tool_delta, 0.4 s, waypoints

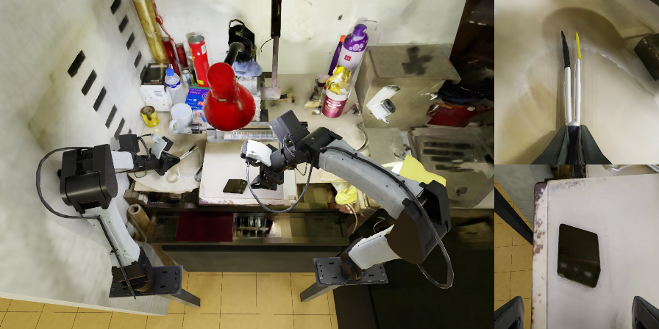R 8 656 378, -66 75 4, 9 2 100, 72. L -291 840 554, 64 59 49, 70 -18 -69, 8. Camera 855, -2 85 53, 100 2 0

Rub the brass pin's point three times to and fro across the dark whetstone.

L497500502502501501492
